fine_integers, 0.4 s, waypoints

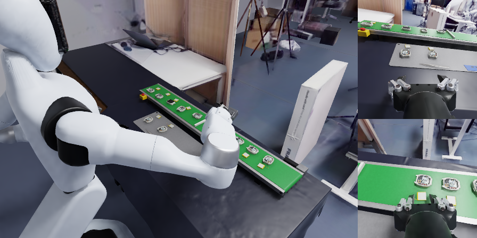R 665 -213 67, 56 7 -82, 13 -99 0, 44. L 369 237 34, 84 -15 -52, -6 -98 17, 90. Camera -115 -723 854, 53 62 -58, 76 -65 1
66512,-21299,6702,-29549,-1913,-9227,4359,36851,23679,3442,25896,418,14267,8980

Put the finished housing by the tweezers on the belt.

66482,-21271,7559,-29552,-1925,-9196,4448,37559,23291,3449,26241,252,13855,6368
